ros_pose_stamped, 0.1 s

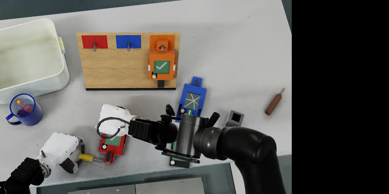R 408 66 12, -16 5 -99, 24 97 1, 68, tips -68 106 178, -73 191 189, -67 123 143, -86 121 132, -107 126 124. L 333 166 10, -16 -54 -82, 96 -27 0, 16, tips 30 118 190, 33 171 200, 40 128 150, 61 130 141, 81 136 135. Camera 92 -1 1117, 35 -3 -94, -8 -100 0
right_pose: {position: {x: 0.4084, y: 0.0655, z: 0.0123}, orientation: {x: -0.121, y: -0.989, z: -0.014, w: 0.083}}
right_gripper: {position: 0.0684}
right_thumb: {thumb_x: -0.0683, thumb_y: 0.1063, thumb_z: 0.1782}
right_index: {index_x: -0.0725, index_y: 0.1908, index_z: 0.1892}
right_middle: {middle_x: -0.0666, middle_y: 0.1231, middle_z: 0.1433}
right_ring: {ring_x: -0.0864, ring_y: 0.1213, ring_z: 0.1324}
right_little: {little_x: -0.1071, little_y: 0.1258, little_z: 0.1239}
left_pose: {position: {x: 0.3334, y: 0.1663, z: 0.0096}, orientation: {x: 0.761, y: 0.577, z: -0.237, w: 0.177}}
left_gripper: {position: 0.0160}
left_thumb: {thumb_x: 0.0302, thumb_y: 0.1175, thumb_z: 0.1904}
left_index: {index_x: 0.0334, index_y: 0.1711, index_z: 0.1995}
left_middle: {middle_x: 0.0398, middle_y: 0.1282, middle_z: 0.1498}
left_ring: {ring_x: 0.0606, ring_y: 0.1303, ring_z: 0.1411}
left_little: {little_x: 0.0815, little_y: 0.1356, little_z: 0.1347}

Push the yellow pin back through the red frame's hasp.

right_pose: {position: {x: 0.4087, y: 0.0654, z: 0.0123}, orientation: {x: -0.122, y: -0.989, z: -0.014, w: 0.084}}
right_gripper: {position: 0.0518}
right_thumb: {thumb_x: -0.0684, thumb_y: 0.1057, thumb_z: 0.1783}
right_index: {index_x: -0.0725, index_y: 0.1911, index_z: 0.1891}
left_pose: {position: {x: 0.3327, y: 0.1598, z: 0.0106}, orientation: {x: 0.758, y: 0.579, z: -0.238, w: 0.181}}
left_gripper: {position: 0.0000}
left_ring: {ring_x: 0.0606, ring_y: 0.1303, ring_z: 0.1410}
